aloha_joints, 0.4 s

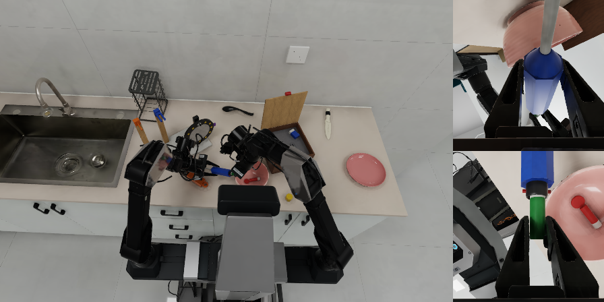R joints 46 134 -119 65 11 -7, 282 -2 166, 1 28 -96, 81 -56 -16, 13. L joints -20 122 -51 -15 -48 -99, 328 88 98, 9 -84 -54, 88 -19 43, 29. Camera -172 47 1051, 53 0 -85, 2 -100 2
[-0.353, 2.137, -0.890, -0.266, -0.846, -1.736, 0.28, 0.802, 2.336, -2.085, 1.142, 0.199, -0.128, 0.13]

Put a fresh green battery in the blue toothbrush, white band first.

[-0.353, 2.138, -0.890, -0.265, -0.848, -1.737, 0.00, 0.813, 2.378, -2.145, 1.160, 0.196, -0.122, 0.00]
